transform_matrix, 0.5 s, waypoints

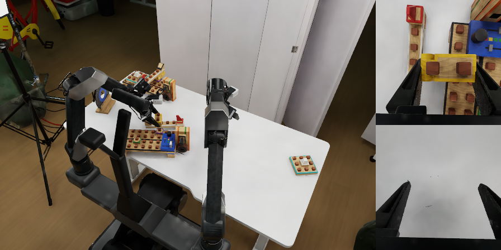R 489 -146 155, 64 -11 -76, -19 -98 -1, 93. L 323 131 111, 34 -53 -78, -84 -55 1, 63. Camera -457 -517 1042, 61 38 -69, 53 -85 0
right matrix: 0.748 -0.185 0.637 0.489 -0.151 -0.983 -0.109 -0.146 0.646 -0.015 -0.763 0.155; gripper: 0.093
left matrix: 0.426 -0.838 0.340 0.323 -0.649 -0.545 -0.531 0.131 0.630 0.006 -0.776 0.111; gripper: 0.063

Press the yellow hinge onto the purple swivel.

right matrix: 0.718 -0.346 0.604 0.512 -0.271 -0.938 -0.215 -0.225 0.641 -0.010 -0.767 0.141; gripper: 0.094
left matrix: 0.372 -0.876 0.307 0.313 -0.669 -0.482 -0.566 0.119 0.644 0.005 -0.765 0.110; gripper: 0.022
